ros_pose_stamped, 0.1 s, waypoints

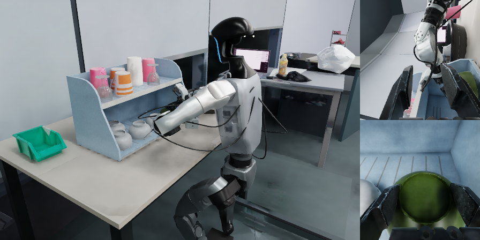R 379 -141 86, 89 2 -45, 0 -100 -5, 70. L 198 -18 149, -4 -97 22, 12 -23 -97, 36. Camera -343 922 528, 49 -78 -37, -85 -53 0
right_pose: {position: {x: 0.3788, y: -0.1405, z: 0.0860}, orientation: {x: -0.850, y: 0.014, z: -0.526, w: 0.020}}
right_gripper: {position: 0.0705}
left_pose: {position: {x: 0.1978, y: -0.0181, z: 0.1492}, orientation: {x: 0.055, y: 0.621, z: -0.781, w: 0.036}}
left_gripper: {position: 0.0361}

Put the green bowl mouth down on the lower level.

right_pose: {position: {x: 0.3850, y: -0.1397, z: 0.0817}, orientation: {x: -0.848, y: 0.012, z: -0.530, w: 0.002}}
right_gripper: {position: 0.0522}
left_pose: {position: {x: 0.1984, y: -0.0181, z: 0.1490}, orientation: {x: 0.059, y: 0.620, z: -0.781, w: 0.036}}
left_gripper: {position: 0.0360}
